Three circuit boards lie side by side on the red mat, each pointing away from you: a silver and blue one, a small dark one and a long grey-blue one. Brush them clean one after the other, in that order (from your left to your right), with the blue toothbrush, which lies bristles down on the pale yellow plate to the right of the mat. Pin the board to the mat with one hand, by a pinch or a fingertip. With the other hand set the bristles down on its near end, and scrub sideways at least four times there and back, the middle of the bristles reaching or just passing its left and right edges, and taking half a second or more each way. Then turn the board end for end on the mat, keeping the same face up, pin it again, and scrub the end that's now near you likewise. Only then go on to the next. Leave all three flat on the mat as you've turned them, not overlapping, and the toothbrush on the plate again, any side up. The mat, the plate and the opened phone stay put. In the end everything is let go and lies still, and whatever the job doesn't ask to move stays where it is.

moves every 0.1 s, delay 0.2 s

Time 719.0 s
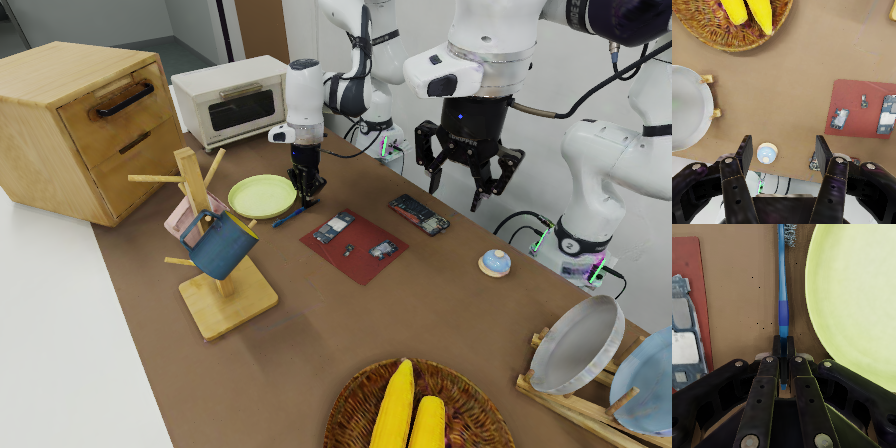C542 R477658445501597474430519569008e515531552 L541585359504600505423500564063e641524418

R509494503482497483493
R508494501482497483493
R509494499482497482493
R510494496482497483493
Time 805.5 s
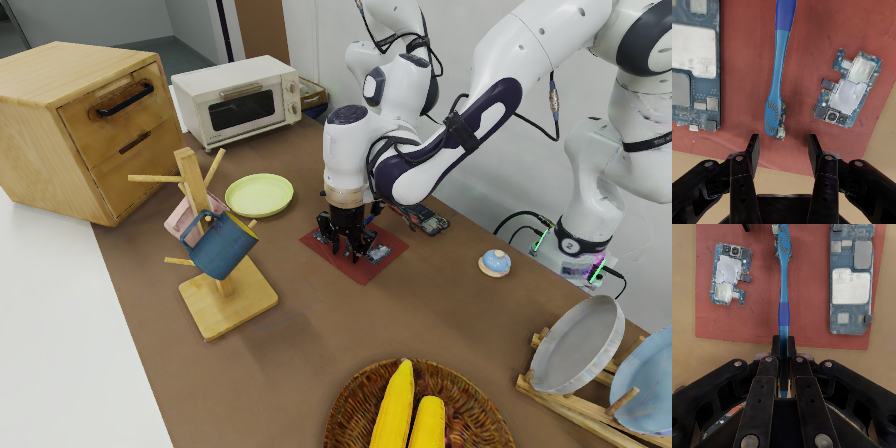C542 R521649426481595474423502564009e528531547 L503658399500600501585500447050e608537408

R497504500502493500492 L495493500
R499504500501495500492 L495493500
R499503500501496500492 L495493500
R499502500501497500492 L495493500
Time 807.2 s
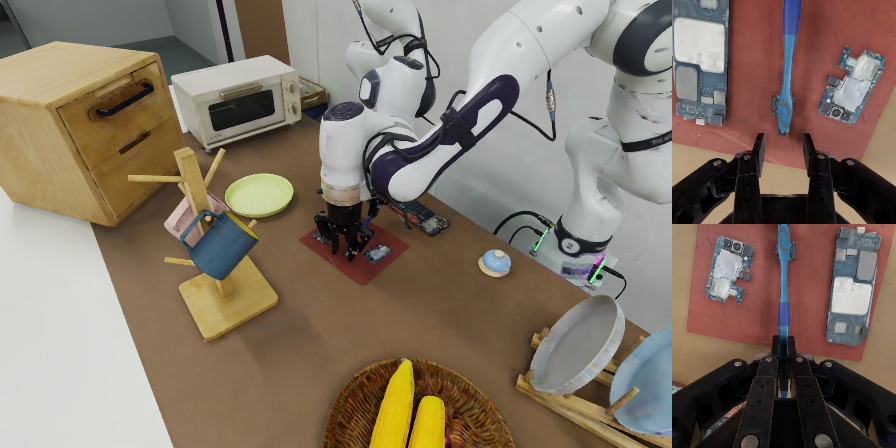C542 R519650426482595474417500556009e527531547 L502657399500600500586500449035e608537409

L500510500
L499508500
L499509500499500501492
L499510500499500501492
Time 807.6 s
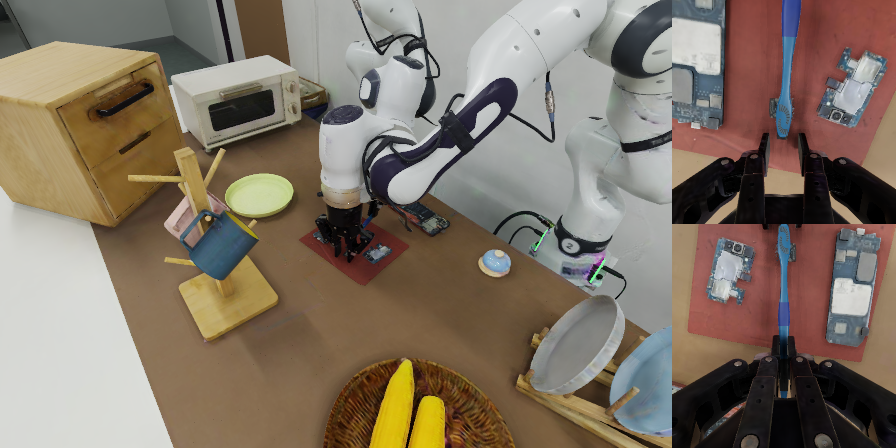C542 R519650426482595474417500556009e526531547 L502658399501600500586499449031e607537409

L499510500500500501488
L500511498500500501495
L500512498500500501492
L501512498500500500495
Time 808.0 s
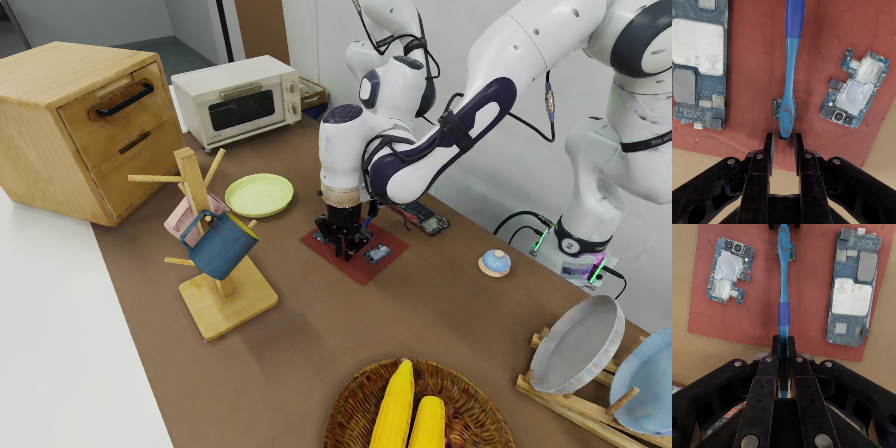C542 R519650426482595474417500556009e526531547 L502658400501600500586500449021e607537409

L501512498500500500492
L502513497500500500495
L502513497500500500487
L503513496500500500490
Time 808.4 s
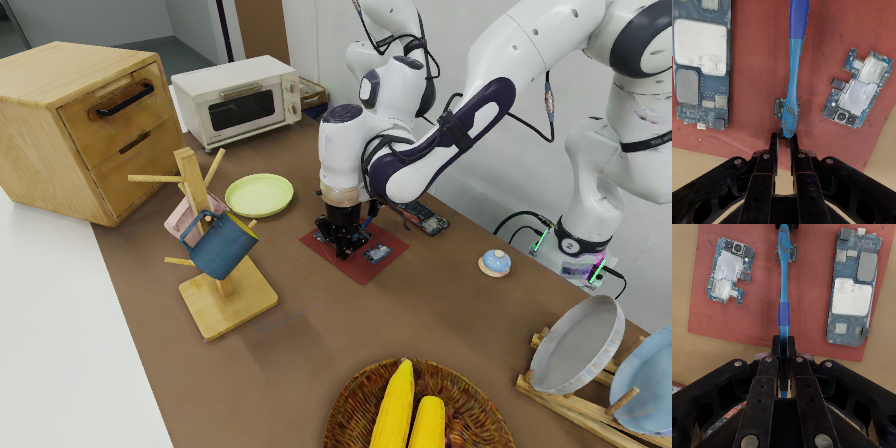C542 R519650426482595474417500556009e526531547 L501658400500600500586500449012e607537409

L503513496500500500490
L503513496500500500490
L503513496
L503512496
L500500500
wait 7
R500501501500502499492 L500501500
R500502501499503499492 L500503500
R500503501500503499492 L500503500
R500503501 L500503500
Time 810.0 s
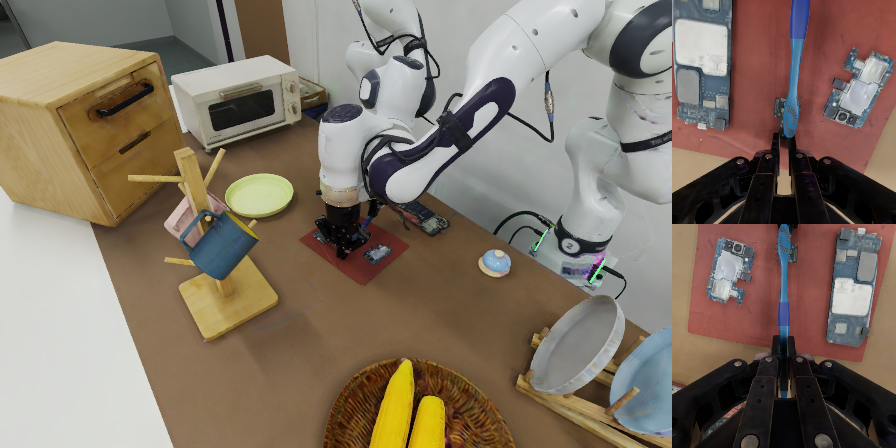C542 R519650426482595474418500557009e526531547 L501658400500600500586500449010e607538409

R500504501 L500503500
R499504501 L500503500
R499504501 L500503500
R499503500 L500503500
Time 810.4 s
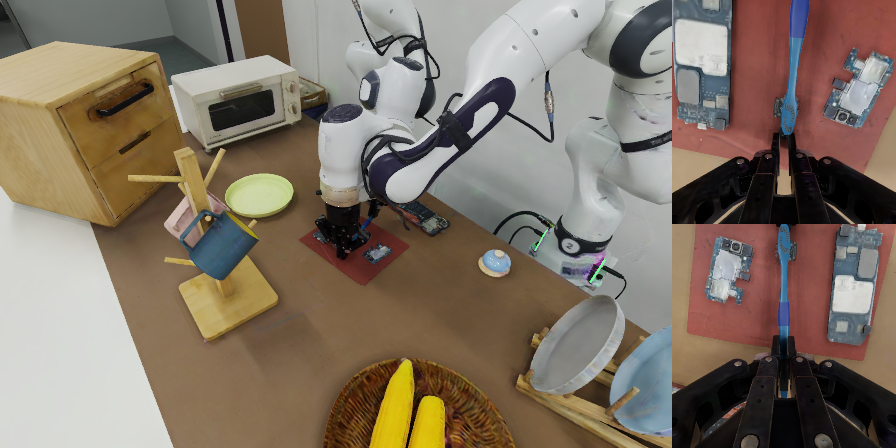C542 R519651426483595475418500558009e526532546 L501658400500600500586500449010e607538409

R499503500 L500503500
R499503500 L500503500
R499504500 L500503500
R499504499 L500503500
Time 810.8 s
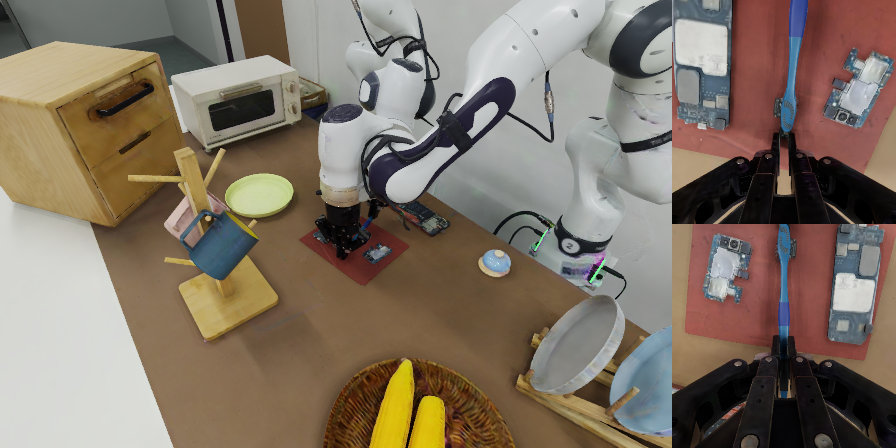C542 R519651426483595475418501558009e526532546 L501658400500600500586500449010e607538409

R500500500500500500492 L500500500
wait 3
R500500500501495501492 L500502500
R500500500502490503492 L500503500
R500500500503485504492 L500503500
R500500500503483504492 L500503500
R500500500502487503492 L500503500
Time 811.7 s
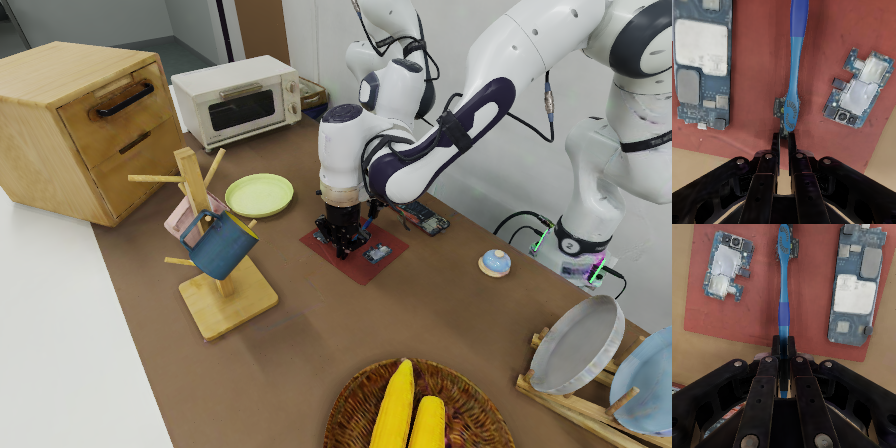C542 R519651426483595475415498553009e526532546 L501658400500600500586500449010e607538409

R500500500502492502492 L500503500
R500501500499507498492 L500503500
R500501500496521494492 L500503500
R500501500494532491492 L500503500
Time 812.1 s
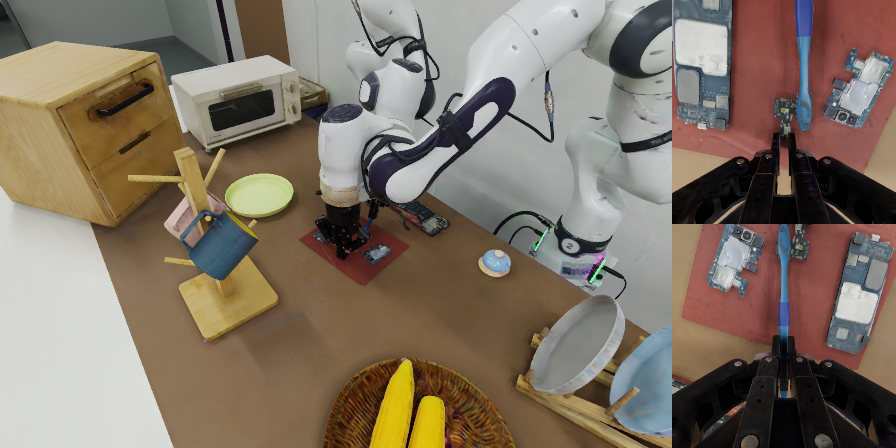C542 R519651427483595475411496546009e526532546 L501658400500600500586500449010e607538409

R500500500493538490492 L500503500
R500500500495528493492 L500503500
R501500500497516496492 L500503500
R502500500500496501492 L500503500
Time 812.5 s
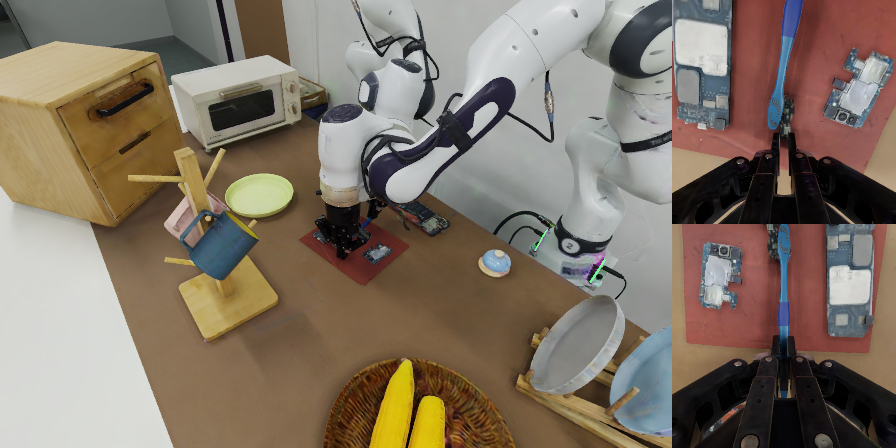C542 R519652427483595475430506572009e526532546 L501658400500600500586500449010e607538409

R501500500503480505492 L500503500
R501500500505468508492 L500503500
R501500500506462510492 L500503500
R501500500505471508492 L500503500
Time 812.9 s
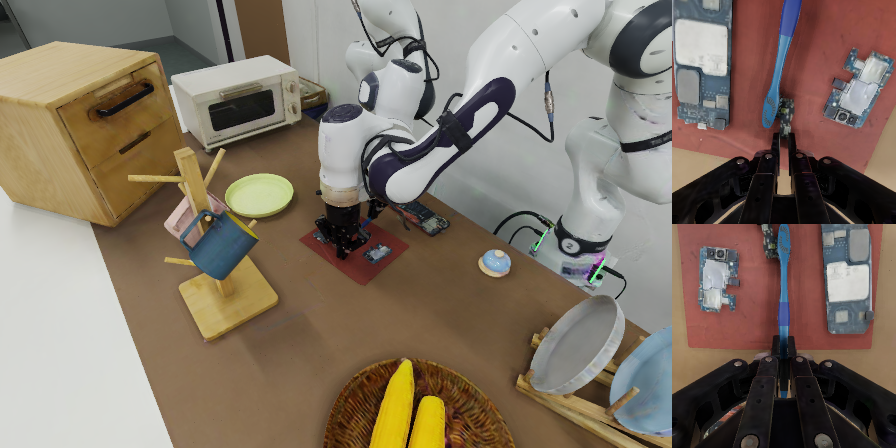C542 R519652427483595475426504567009e526532546 L501658400500600500586500449010e607538409

R500500500503483505492 L500503500
R499501500499503499492 L500503500
R498501500496519495492 L500503500
R498501500494531492492 L500503500
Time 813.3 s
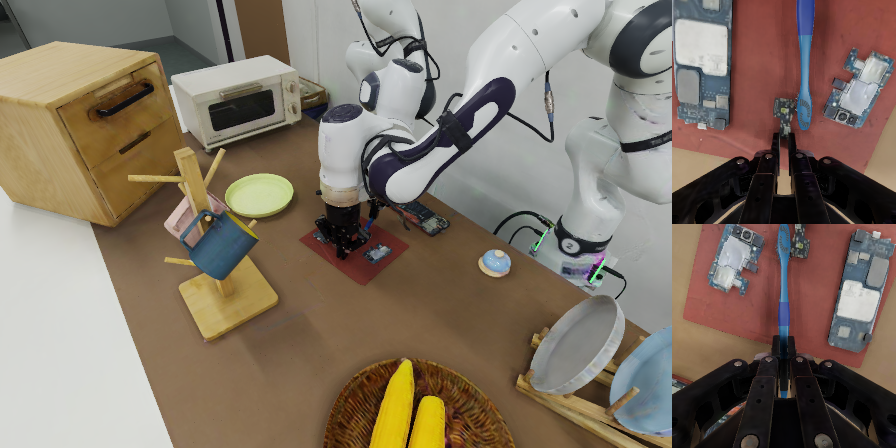C542 R520651427483595475412497547009e526532546 L501658400500600500586500449010e607538409

R499501500493537491492 L500503500
R500501500495527493492 L500503500
R501500500497516496492 L500503500
R501500500500495501492 L500503500
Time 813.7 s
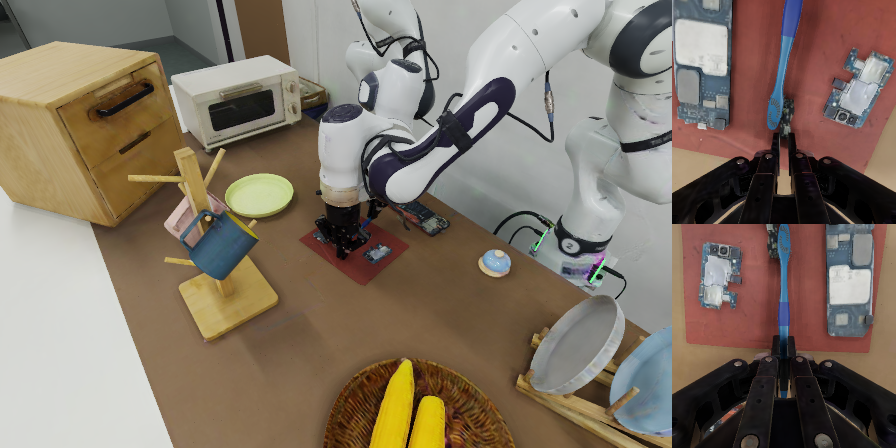C542 R519652427483595476430506572009e526532546 L501658400500600500586500449010e607538409

R501500500503480505492 L500503500
R501500500505468508492 L500503500
R501500500506462510492 L500503500
R501500500505472507492 L500503500
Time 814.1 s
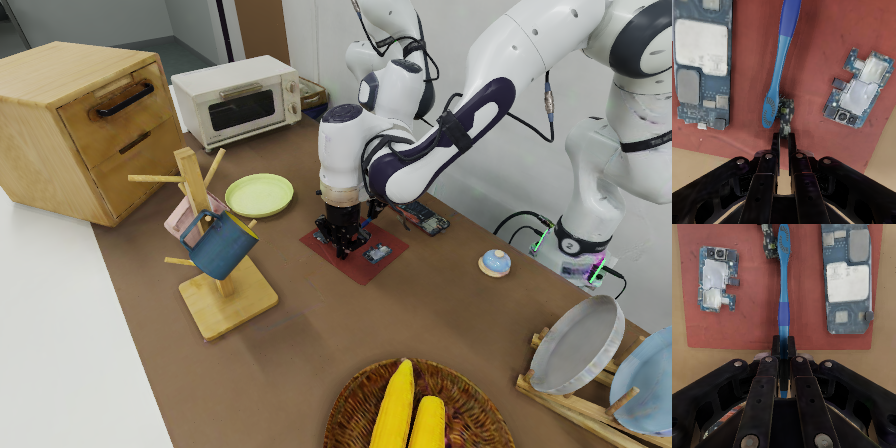C542 R519652427483595475423502563009e526532546 L501658400500600500586500449010e607538409

R500501500503483505492 L500503500
R499501500499503499492 L500503500
R499501500496519495492 L500503500
R499501499494531492492 L500503500
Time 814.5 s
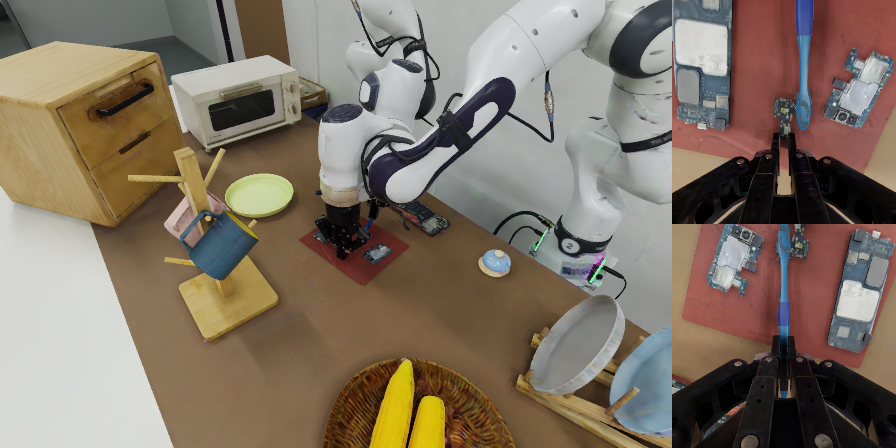C542 R520652427483595475412497547009e526532546 L501658400500600500586500449010e607538409

R499501499493537491492 L500503500
R500501500495527493492 L500503500
R501500500496516496492 L500503500
R501500500500496501492 L500503500
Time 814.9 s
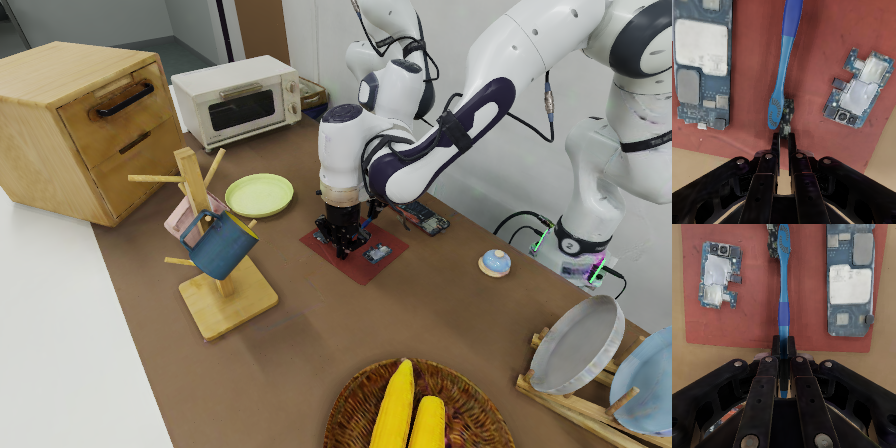C542 R519652427483596476430506572009e526532546 L501658400500600500586500449010e607538409

R501500500503480506492 L500503500
R501500500505468509492 L500503500
R501500500506462510492 L500503500
R500500499505471508492 L500503500
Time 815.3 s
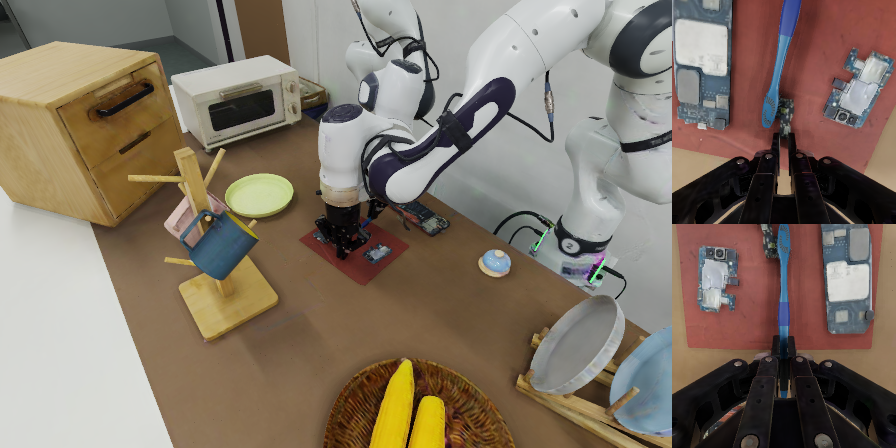C542 R519652427483595476426504567009e526532546 L501658400500600500586500449010e607538409

R499501500503482505492 L500503500
R498501500499503500492 L500503500
R498501500496519495492 L500503500
R499500499494531492492 L500503500
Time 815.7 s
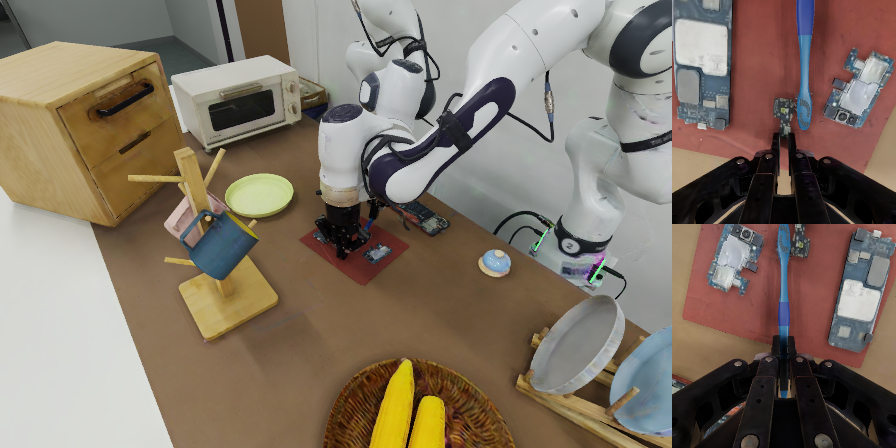C542 R520652427483595475412497547009e526532546 L501658400500600500586500449010e607538409

R499501499493537491492 L500503500
R499501500495527493492 L500503500
R500500500496516496492 L500503500
R501500499500495502492 L500503500
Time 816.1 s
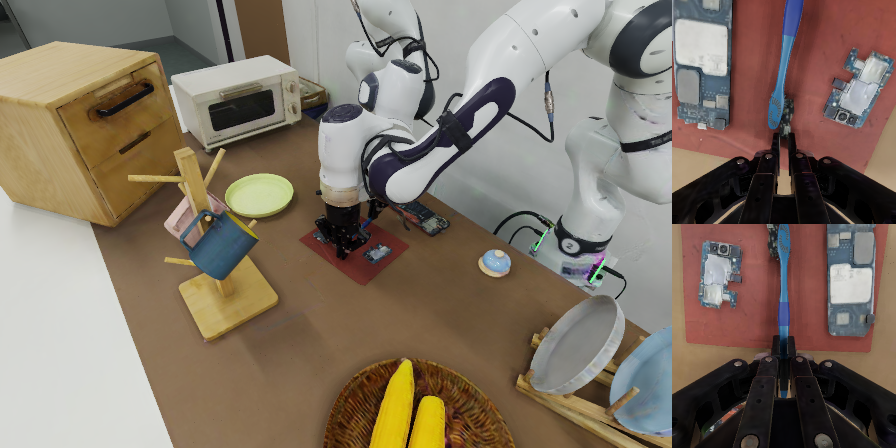C542 R519652427483596476428505569009e526532546 L501658400500600500586500449010e607538409

R501500499503480506492 L500503500
R501500499505468509492 L500503500
R500500499506462510492 L500503500
R500500499505471508492 L500503500
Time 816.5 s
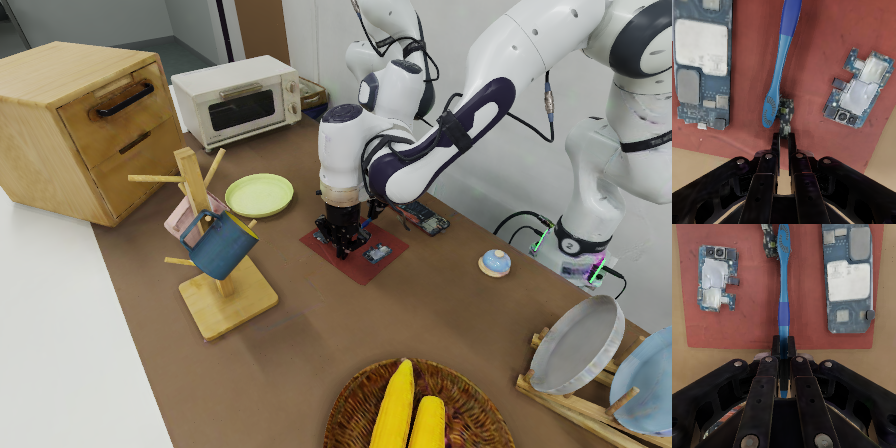C542 R519652427483596476426504567009e526532546 L501658400500600500586500449010e607538409

R499501500503482505492 L500503500
R498501500499503500492 L500503500
R498501500496519496492 L500503500
R498500499494528493492 L500503500
